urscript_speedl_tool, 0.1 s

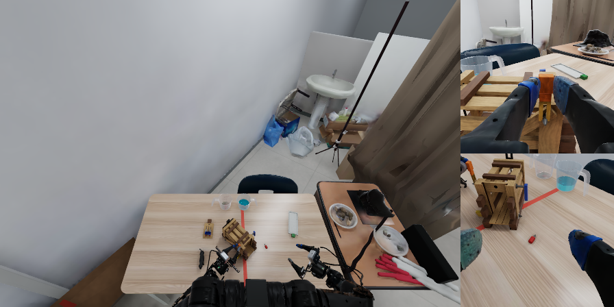R 323 1036 334, -74 22 64, 66 0 75, 79. L 48 1067 372, 70 -17 70, 71 0 -71, 13. Camera 1221, 0 71 71, 100 -1 0

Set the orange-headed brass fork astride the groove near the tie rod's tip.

speedl(in_tool([0.000, 0.000, 0.000, 0.00, 0.00, 0.00]), a=5) # right
rq_move(36) # right
speedl(in_tool([-0.010, 0.002, -0.001, 0.00, 0.00, 0.00]), a=5) # left
rq_move(255) # left
